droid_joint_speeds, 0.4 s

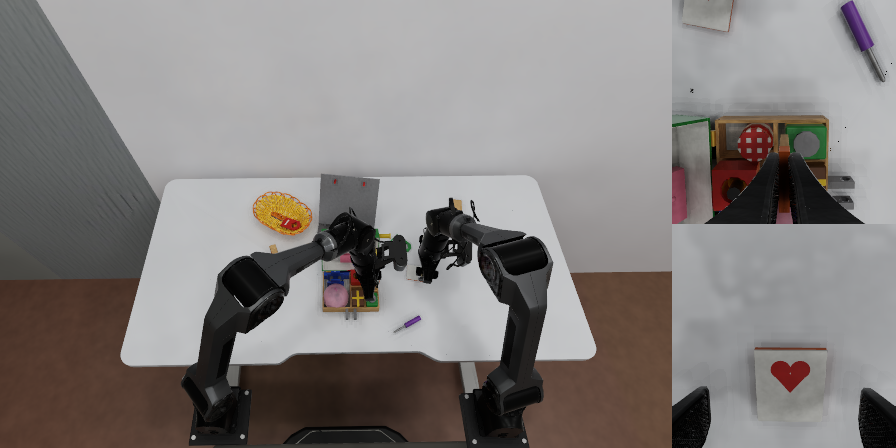R joints 18 113 -68 2 46 116, 345 -193 47, 1 2 -100, -98 19 -1, 70. L joints -47 115 -86 -12 54 47, 273 -49 111, 0 -27 -96, -100 -1 0, 5. Camera -156 42 1027, 54 0 -84, 1 -100 0

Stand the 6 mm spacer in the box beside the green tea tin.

[0.00, 0.00, 0.00, 0.00, 0.00, 0.00, 0.30, 0.00, 0.00, 0.01, 0.00, 0.00, 0.00, 1.00]
